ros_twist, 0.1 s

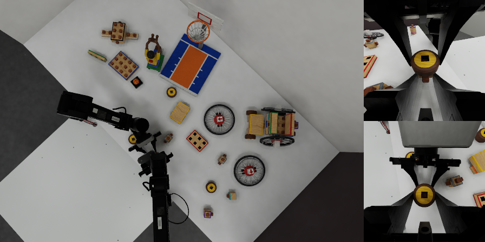R 118 -119 71, 11 47 -88, 97 -23 -1, 51. L 123 -103 36, -24 -88 -41, -96 27 -2, 31. Camera 244 -179 1233, 8 7 -99, 71 -70 0

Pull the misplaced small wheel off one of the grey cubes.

right_twist: {linear: {x: 0.004, y: 0.003, z: -0.022}, angular: {x: 0.01, y: -0.03, z: 0.02}}
right_gripper: {position: 0.009}
left_twist: {linear: {x: 0.000, y: 0.000, z: 0.000}, angular: {x: 0.00, y: 0.00, z: 0.00}}
left_gripper: {position: 0.000}
